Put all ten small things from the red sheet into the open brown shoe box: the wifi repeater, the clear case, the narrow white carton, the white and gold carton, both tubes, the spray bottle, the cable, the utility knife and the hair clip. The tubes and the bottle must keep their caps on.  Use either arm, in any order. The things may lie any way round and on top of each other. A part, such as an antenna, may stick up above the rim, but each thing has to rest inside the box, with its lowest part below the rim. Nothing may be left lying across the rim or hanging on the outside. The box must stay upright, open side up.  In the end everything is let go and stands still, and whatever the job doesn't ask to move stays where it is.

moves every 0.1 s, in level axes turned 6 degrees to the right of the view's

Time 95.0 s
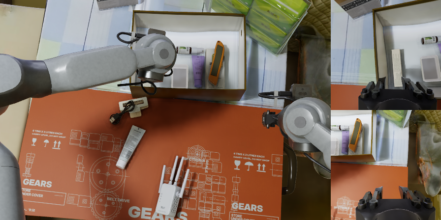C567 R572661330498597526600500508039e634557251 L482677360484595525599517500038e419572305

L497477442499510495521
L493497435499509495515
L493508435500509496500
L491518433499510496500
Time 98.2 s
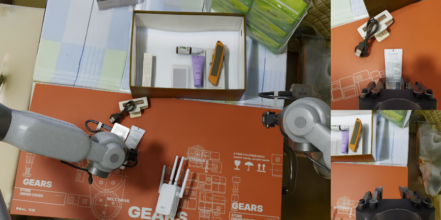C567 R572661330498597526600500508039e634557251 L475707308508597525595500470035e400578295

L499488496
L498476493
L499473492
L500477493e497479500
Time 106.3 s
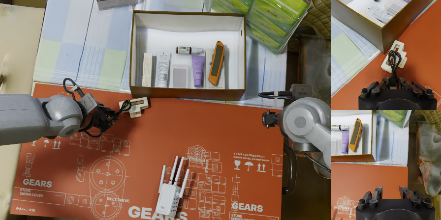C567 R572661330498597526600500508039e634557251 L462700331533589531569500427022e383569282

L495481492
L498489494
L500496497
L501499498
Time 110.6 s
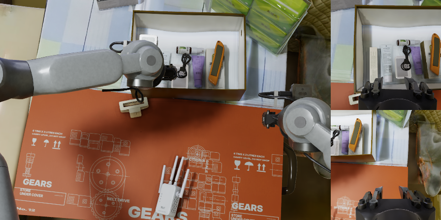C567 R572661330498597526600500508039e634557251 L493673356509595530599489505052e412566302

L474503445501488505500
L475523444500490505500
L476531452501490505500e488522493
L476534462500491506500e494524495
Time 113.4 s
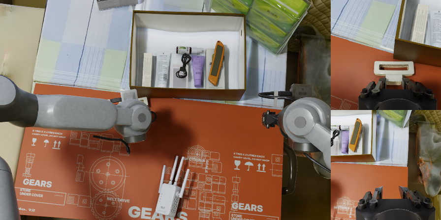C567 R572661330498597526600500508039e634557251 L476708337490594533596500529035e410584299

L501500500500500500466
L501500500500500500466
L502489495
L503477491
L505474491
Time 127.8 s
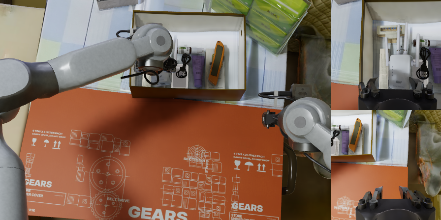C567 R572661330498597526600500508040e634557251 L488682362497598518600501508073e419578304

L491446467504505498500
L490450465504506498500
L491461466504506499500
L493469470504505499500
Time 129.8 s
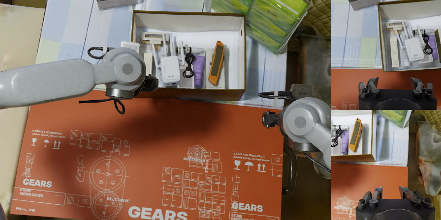C567 R572661330498597526600500508040e634557251 L480661344500597526600500500073e398566295

hold
hold
hold
hold
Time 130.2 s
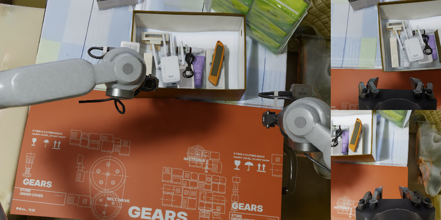C567 R572661330498597526600500508040e634557251 L480661344500597526600500500073e398566295

done
